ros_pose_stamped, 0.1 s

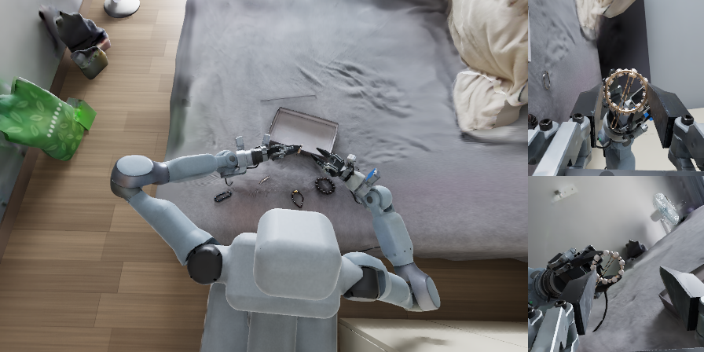R 453 -113 198, 53 84 8, 78 -45 -44, 55. L 464 -41 199, 28 -96 2, -14 -2 99, 36. Camera -19 60 1149, 35 2 -94, 9 -100 1
right_pose: {position: {x: 0.4530, y: -0.1126, z: 0.1980}, orientation: {x: -0.652, y: -0.183, z: -0.548, w: 0.492}}
right_gripper: {position: 0.0551}
left_pose: {position: {x: 0.4643, y: -0.0413, z: 0.1986}, orientation: {x: 0.697, y: 0.051, z: 0.152, w: 0.699}}
left_gripper: {position: 0.0362}

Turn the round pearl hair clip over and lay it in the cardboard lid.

right_pose: {position: {x: 0.4554, y: -0.1064, z: 0.1996}, orientation: {x: -0.641, y: -0.182, z: -0.542, w: 0.512}}
right_gripper: {position: 0.0539}
left_pose: {position: {x: 0.4659, y: -0.0497, z: 0.2009}, orientation: {x: 0.672, y: 0.074, z: 0.133, w: 0.725}}
left_gripper: {position: 0.0319}
